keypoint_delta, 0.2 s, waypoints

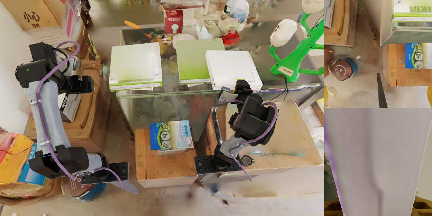R 347 757 538, -1 9 100, 6 -99 9, 35. L -344 600 416, -1 90 43, 100 -3 8, 93. Camera 896, -2 88 47, 100 2 0

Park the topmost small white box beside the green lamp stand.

R535499485486455503480525495 L500500500
